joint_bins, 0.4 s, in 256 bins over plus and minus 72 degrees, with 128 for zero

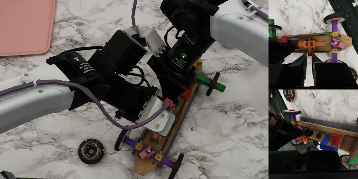R joints 36 112 91 -67 -35 -26, 241 -38 122, -30 50 -81, 79 -34 -51, 0. L joints -47 91 61 -33 38 67, 196 -7 116, -19 -69 -70, -87 44 -21, 10. Camera 1 -1 697, 41 6 -91, 4 -100 -5

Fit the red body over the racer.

128 128 128 128 128 128 1 128 128 128 129 128 127 66
